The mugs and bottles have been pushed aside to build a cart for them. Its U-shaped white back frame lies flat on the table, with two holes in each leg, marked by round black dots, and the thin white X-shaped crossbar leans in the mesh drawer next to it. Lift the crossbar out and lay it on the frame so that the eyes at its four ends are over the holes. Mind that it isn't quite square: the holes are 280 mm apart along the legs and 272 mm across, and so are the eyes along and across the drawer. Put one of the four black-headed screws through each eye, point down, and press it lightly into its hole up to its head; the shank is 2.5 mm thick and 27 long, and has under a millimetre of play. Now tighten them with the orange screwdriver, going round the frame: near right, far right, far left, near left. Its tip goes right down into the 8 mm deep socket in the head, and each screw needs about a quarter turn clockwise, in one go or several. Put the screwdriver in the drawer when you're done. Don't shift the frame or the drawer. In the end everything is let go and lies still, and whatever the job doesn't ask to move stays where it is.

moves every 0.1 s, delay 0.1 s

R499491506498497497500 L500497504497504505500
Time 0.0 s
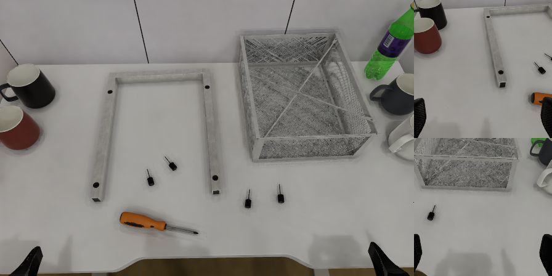C558 R576614276496551586600497506100 L426612273501551586600501498100

R498482512496495494500 L499494507495508510500
R496468529493490489486 L500488517490516520488
R495457544491486486486 L500483525487522528488
R494456563491483484484 L505483538484530536484
R494461574491482484490 L509485546483535541489
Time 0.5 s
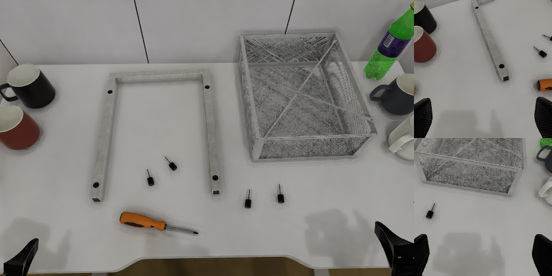C558 R574604288494564577597485520081 L427608281505565576593525473083

R495474582492481485486 L518491553484539543486
R495484586492481486490 L524496557485541543490
R496497587493482488487 L533505558486542542486
R498506587493483489491 L539511558486544541490
R498518584494484490489 L548520555487545540486
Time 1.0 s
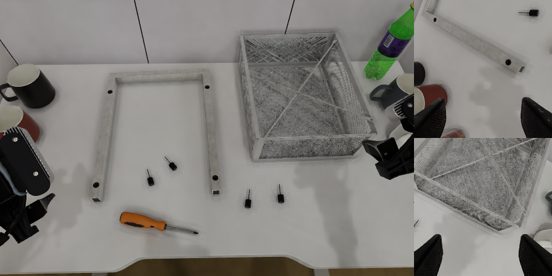C558 R571600322488577563583473548060 L437608304500583555534552422060

R499526582494484491492 L553526552488545539490
R500535578495485491489 L559534546489545538487
R500540575495485492492 L562538540490545537491
R499544566496487494492 L563543531490544535488
R498546558497489495495 L564547525491543534492
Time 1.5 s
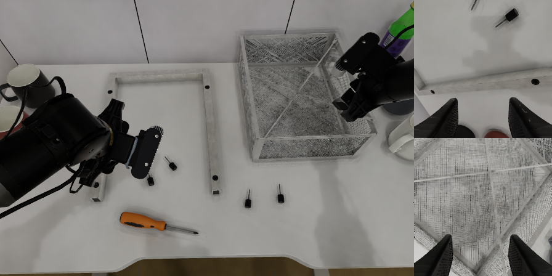C558 R570618353486586549567472569043 L462624324486589543454532417039

R497540544500493497500 L559549517492539531490
R495534535502496499500 L553549511493536529493
R496517522503499500500 L534545506495524520500
R497504513503500500500 L517541503497513512500
R498496507503500500500 L507524503500505505500
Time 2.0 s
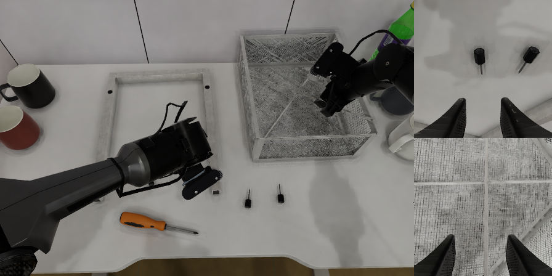C558 R569633364485588546562472573041 L480644329473588540417501444029

R499494506503500500500 L504511502501502502500
R499495506 L503504500
R499495505 L502502500
R499497504 L501502499
R500498502 L501502500
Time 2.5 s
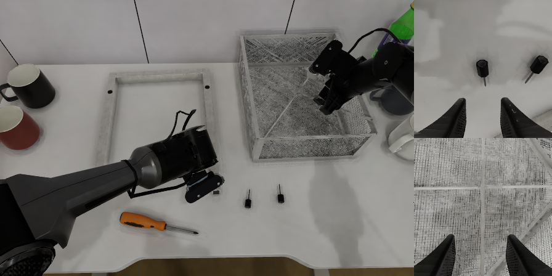C558 R568631365485586548562470573041 L481647330474587541416501445029

L501502500
hold
hold
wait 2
R498512507500500500491 L498513502
R496524514500500501491 L496526505
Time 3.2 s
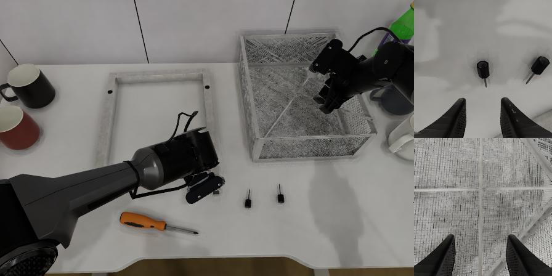C558 R568632366485586548562470572037 L481648329473587541416500445029

R494530518500500501490 L496531506
R494529517500500501493 L496528507
R494522514 L496521506
R495516512 L496516504
R497509507501499500490 L497509503500499500493
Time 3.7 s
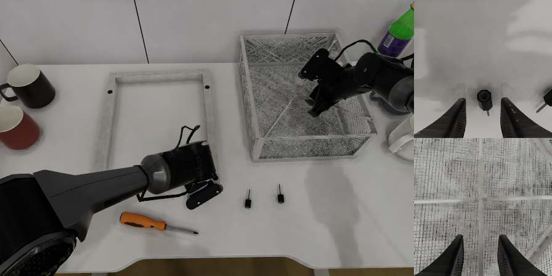C558 R566643372485586548563471572027 L481659331474587542416500446029

R498503504501499500490 L497504503500499500493
R499500501501499500495 L497502502
L497500502
L497500502
L497500502
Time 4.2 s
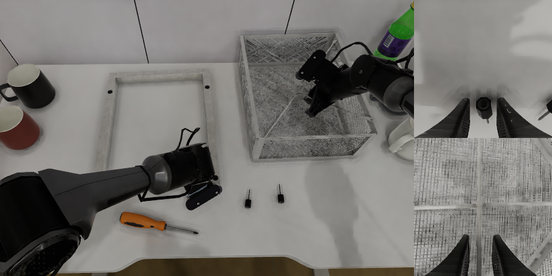C558 R566644373485586549563470572017 L481660331473587542416500446022

R499500500500500500483 L497500502500499500478
R499501499499500500483 L498500501500499500478
R500500500 L499500500500500500488
R500500500 L500500500500500500488
L500500500500500500488
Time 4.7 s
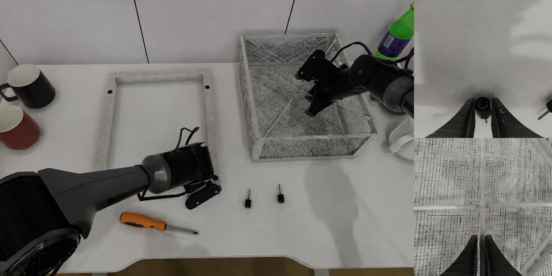C558 R566644373484586549563470572004 L480660331473587542416500446013

R504487499 L500483500
R507474498 L500466499
R509460498 L493446499502494495490
R511449499 L486433499504488490490
R514437499 L469440496508475478490
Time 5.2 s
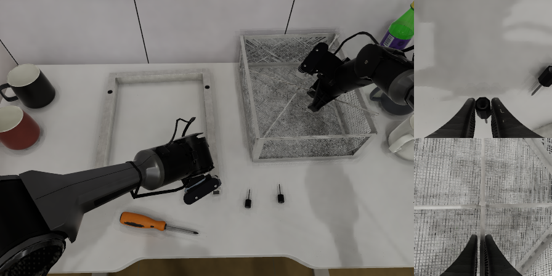C558 R566636373483587547562472574004 L479647331475587543418505443013

R516429497 L455452494511464468490
R516435496 L448465488513457461490
R515444495 L451472485514455457490
R510466495 L455477480515455455490
R507484496 L458479477515455454490
